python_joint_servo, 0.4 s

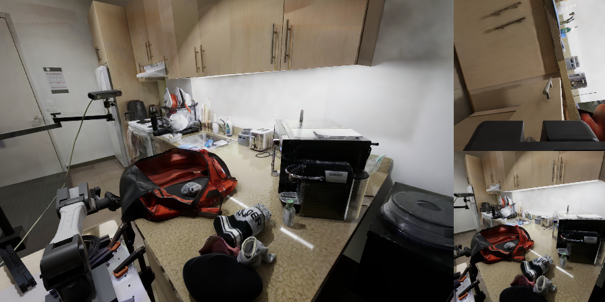R joints 81 181 133 21 64 -48, 252 554 69, 95 25 -20, 26 -24 93, 0. Camera 83 -510 689, 63 70 -35, 73 -68 -4
arm.servo_j([1.422, 3.160, 2.325, 0.360, 1.119, -0.830])
arm.gripper.move(0.000)

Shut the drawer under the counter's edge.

arm.servo_j([1.395, 3.095, 2.090, 0.198, 1.257, -0.590])
